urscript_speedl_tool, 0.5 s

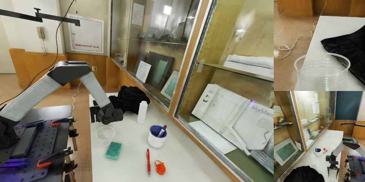R -196 496 607, -48 32 82, 86 -1 51, 74. Camera 527, 5 41 91, 99 -13 0

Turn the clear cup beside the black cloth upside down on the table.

speedl(in_tool([-0.001, 0.000, 0.000, 0.00, 0.00, 0.00]), a=5)
rq_move(0)
